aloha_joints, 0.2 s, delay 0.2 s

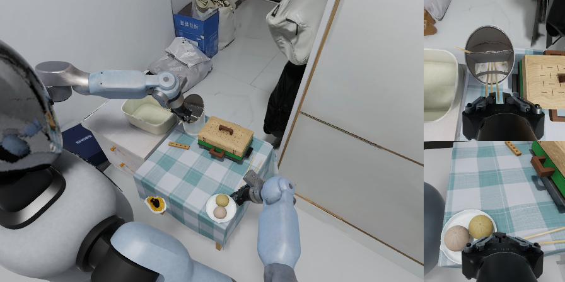R joints -35 38 -10 87 7 -16 -63, 436 -193 15, 7 56 -82, 99 -13 0, 1. L joints -19 -56 59 -84 -144 28 -69, 603 128 134, 32 1 -95, 8 -100 1, 16. Camera -26 -387 1001, 53 33 -78, 52 -86 0
[-0.336, -0.983, 1.031, -1.469, -2.513, 0.494, -1.212, 0.15, -0.613, 0.666, -0.176, 1.518, 0.123, -0.274, -1.098, 0.01]

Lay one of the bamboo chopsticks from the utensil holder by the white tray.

[-0.371, -0.986, 1.084, -1.464, -2.527, 0.480, -1.191, 0.14, -0.589, 0.622, -0.148, 1.590, 0.152, -0.336, -1.142, 0.01]
